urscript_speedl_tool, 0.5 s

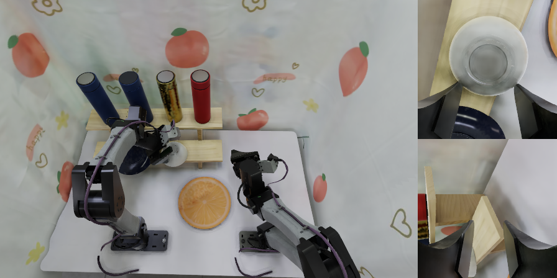R 100 811 422, 1 36 93, 35 87 -34, 39. L -185 822 442, 57 80 18, 30 1 -96, 69. Camera 927, -1 85 52, 100 1 0

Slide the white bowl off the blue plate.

speedl(in_tool([0.000, 0.000, 0.000, 0.00, 0.00, 0.00]), a=5) # right
rq_move(142) # right
speedl(in_tool([0.035, 0.025, 0.002, 0.01, -0.02, 0.01]), a=5) # left
rq_move(54) # left
